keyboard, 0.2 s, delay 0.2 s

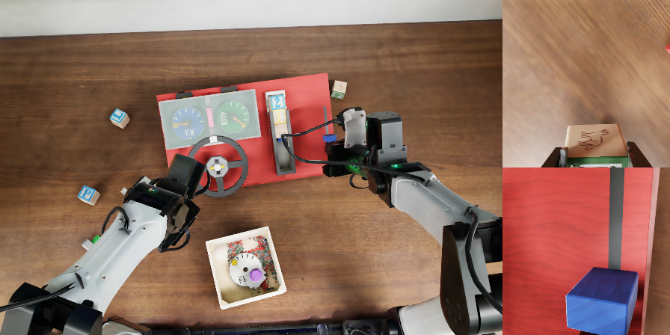R 179 835 363, -41 74 53, 91 28 31, 0. L -155 845 201, -13 98 15, 61 -4 79, 28. Camera 895, 1 93 36, 100 -1 0

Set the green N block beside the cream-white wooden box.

L> x28
